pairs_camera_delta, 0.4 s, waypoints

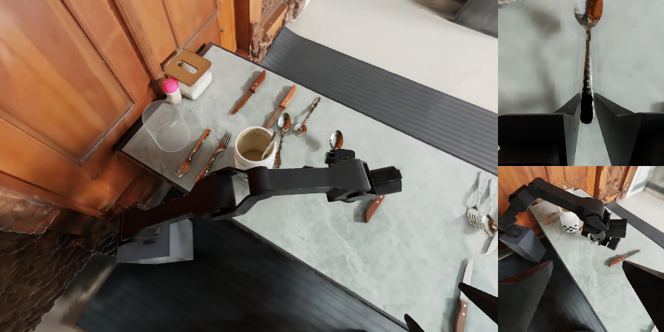R 249 184 328, -32 -41 86, 91 -38 16, 86. L 237 38 716, 15 -6 99, 98 14 -14, 12. Camera 710, 0 -37 -93

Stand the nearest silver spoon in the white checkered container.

R: rotation rx=-0.1 ry=+0.0 rz=+0.0 | L: position x=+0 y=-4 z=-9 rotation rx=-0.7 ry=+0.9 rz=-1.3 grip=-12
